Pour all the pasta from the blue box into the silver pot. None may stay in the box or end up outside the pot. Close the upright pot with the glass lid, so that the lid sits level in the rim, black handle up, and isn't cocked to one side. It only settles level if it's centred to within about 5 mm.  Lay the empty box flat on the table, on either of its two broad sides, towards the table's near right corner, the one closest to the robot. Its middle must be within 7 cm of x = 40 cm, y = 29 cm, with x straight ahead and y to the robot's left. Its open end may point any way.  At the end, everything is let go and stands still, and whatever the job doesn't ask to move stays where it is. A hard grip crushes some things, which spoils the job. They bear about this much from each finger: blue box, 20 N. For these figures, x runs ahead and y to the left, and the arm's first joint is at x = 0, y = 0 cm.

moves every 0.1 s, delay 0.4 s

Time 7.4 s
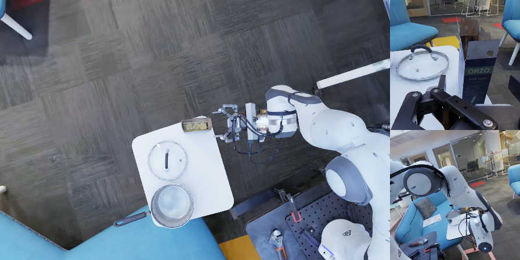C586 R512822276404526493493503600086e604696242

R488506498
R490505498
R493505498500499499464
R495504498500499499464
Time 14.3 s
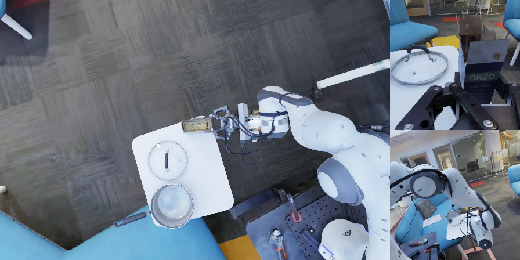C586 R507825276404526492493503600044e600699242

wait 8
R498488498502498501500
R496475496505497502500
R492458491511494504500
R488444486516491507500
R485444479520489508500
R483449473522488509500
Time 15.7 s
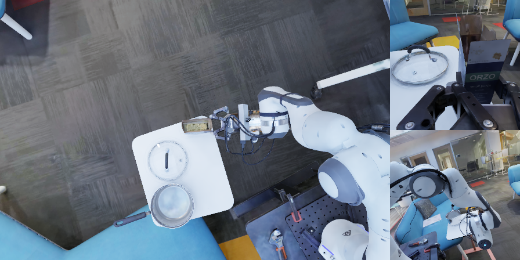C586 R507824276404526492492501600044e601697241

R480463466522487509500
R477473461522487510500
R473483458522487509500
R471488457522487509500
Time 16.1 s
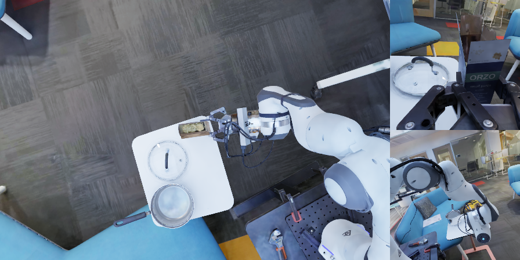C586 R502810272403521489485483597044e601690239

R477491468516490507500
R476491470516490508500
R474491470518490508500
R479492477514492507500
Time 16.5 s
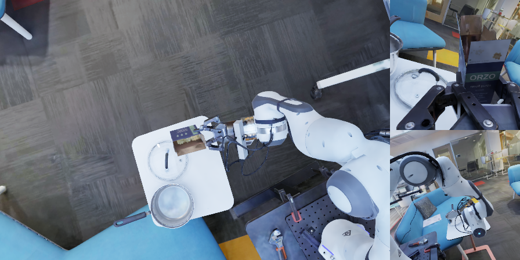C586 R496804260403516482477460589044e599686237

R476493473515492508500
R473493470517491508500
R477494476514492507500
R474495473515492508500
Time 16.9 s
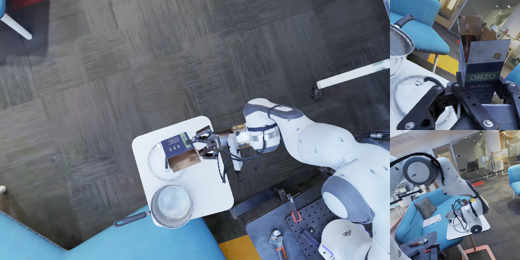C586 R489802250404514476472445578044e596686235

R472495471517491509500
R476495479514493508500
R472497476515492508500
R470499475516491508500
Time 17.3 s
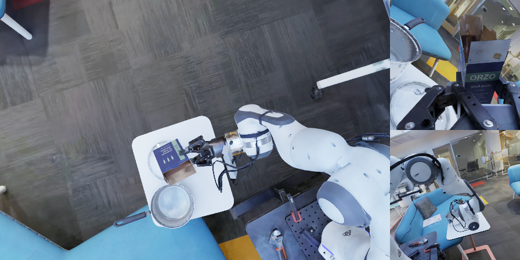C586 R484801241405512470470432567044e592686233

R473500481514493507500
R472503480513493507500
R473506482513493507500
R474508484512494506500
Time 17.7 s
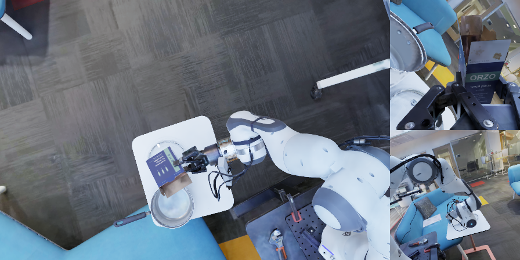C586 R479799232407511464470420553044e589686230

R476509486511494505500
R478509489509495504500
R480509492508496504500
R482509494507496503500
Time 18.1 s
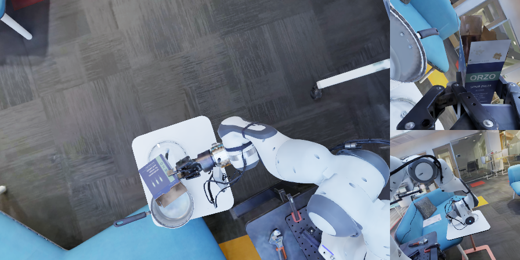C586 R474799225409510460472413540044e585687228

R484509495507497503500
R484509496506497502500
R484508495506497502500
R484508496505497502500
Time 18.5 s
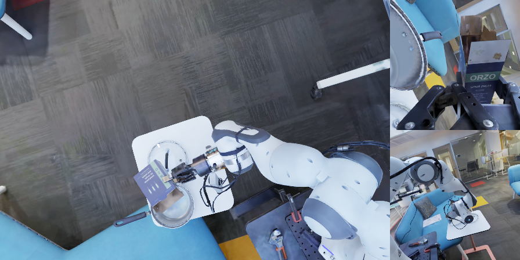C586 R470799221410510457474409533044e583688226

R485507498504497502500
R487507500503498501500
R489507502502498501500
R490507502
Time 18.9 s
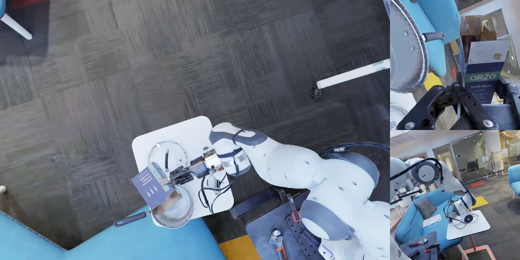C586 R469800219411511456475407528044e582689226

R490507502
R490507502
R491506502
R493505501
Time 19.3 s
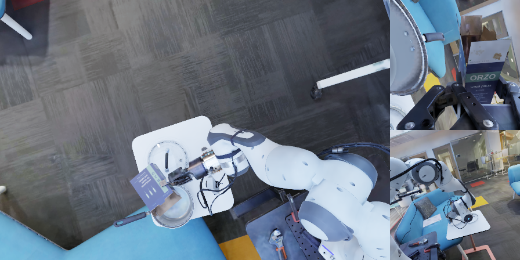C586 R468800218411511455475407527044e581689226

R496503501
hold
hold
R502498501
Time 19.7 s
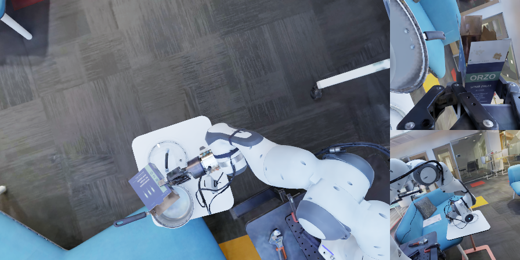C586 R466801218412511454476406525044e580691226

R502498501
R502498500
R502498500
R502498500
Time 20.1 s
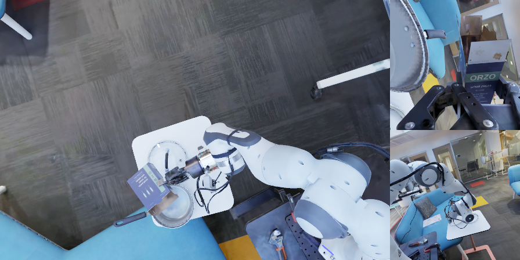C586 R465802218412510454476406525044e580692226

R502498500
R502498500
R502498500
R502498499
R501498499
R501498499
R501498499
R502499499
R502499498
R502500498
hold
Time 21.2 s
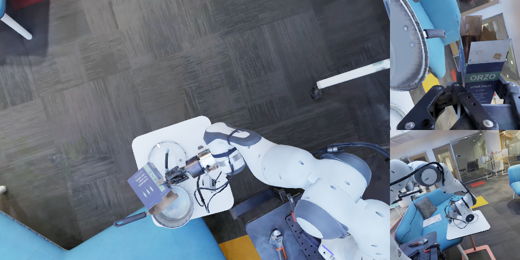C586 R465802219412511454476406525044e580692226

hold
hold
hold
hold
